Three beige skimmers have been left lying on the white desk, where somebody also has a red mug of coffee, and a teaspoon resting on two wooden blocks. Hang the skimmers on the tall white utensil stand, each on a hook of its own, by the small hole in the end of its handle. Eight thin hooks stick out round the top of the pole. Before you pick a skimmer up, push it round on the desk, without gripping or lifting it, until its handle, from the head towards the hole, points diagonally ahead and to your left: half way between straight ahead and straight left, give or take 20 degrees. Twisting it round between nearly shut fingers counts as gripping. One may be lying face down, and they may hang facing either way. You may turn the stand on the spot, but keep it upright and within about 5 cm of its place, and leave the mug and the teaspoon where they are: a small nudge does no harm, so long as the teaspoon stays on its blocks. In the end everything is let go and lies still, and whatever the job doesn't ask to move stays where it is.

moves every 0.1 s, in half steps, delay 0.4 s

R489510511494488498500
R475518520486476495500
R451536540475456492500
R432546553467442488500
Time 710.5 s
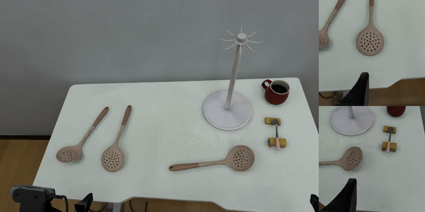C556 R571632272497563578600504501100 L421642280513571569599496486100

R414556562465434487500
R406560565467432486500
R402564565471434484492
R400566565475436484492
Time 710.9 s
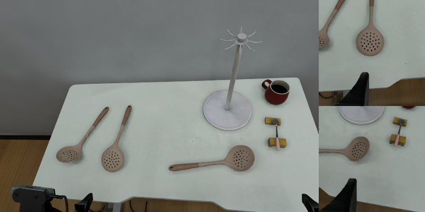C556 R565638276486573567598502519100 L421642280513571569599496486100

R394568566479440482492
R391566570483442481500
R389572572487444483495
R387576570489444483500
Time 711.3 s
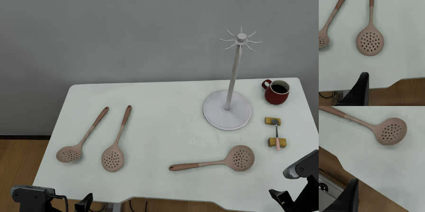C556 R550649286473588540584502554093 L421642280513571569599496486100

R385582569493444484494
R385582567495446484500
R386586564499448486494
R386588562501448488500
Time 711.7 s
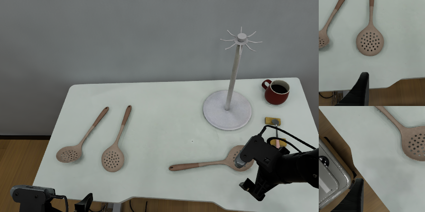C556 R533662296474595518562502578086 L421642280513571569599496486100

R390592560503448490500
R392596558503448490500
R398600556505448492500
R402604553507450491500
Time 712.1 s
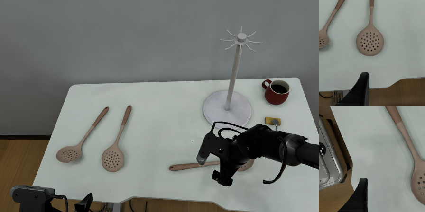C556 R514677306478597507537501593079 L421642280513571569599496486100

R419602542506456494500
R434600533506462496500
R459578521504474496500
R475558512504484498500
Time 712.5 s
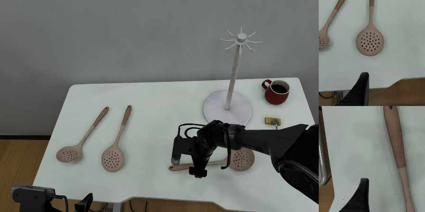C556 R497694316481598504510498599079 L421642280513571569599496486100

R488530507502492500500
R492510507502494500500
R494502506
R494498506
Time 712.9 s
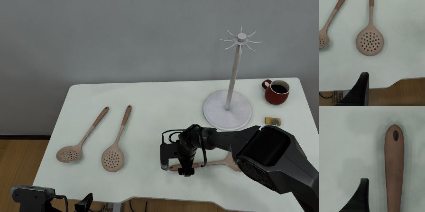C556 R489709320483599502495497600079 L421642280513571569599496486100

R496500504
hold
hold
hold
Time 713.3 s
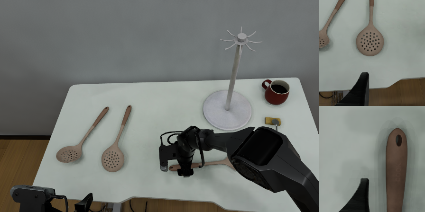C556 R488710320483598502494497600079 L421642280513571569599496486100

hold
hold
R494520500
R486538503
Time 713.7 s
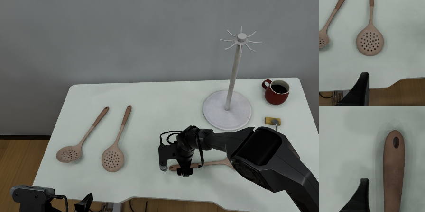C556 R488710321483598502493496600079 L421642280513571569599496486100

R486548505
R491548509
R492530527
R493512541504504504500
R499500566504524504500
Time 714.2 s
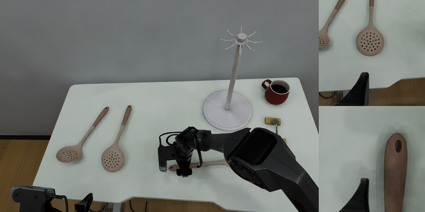C556 R487715321484599501492497600079 L421642280513571569599496486100

R512498587500544502500
R529500602498560498500
R540500607496566498500
R554502604496570498500
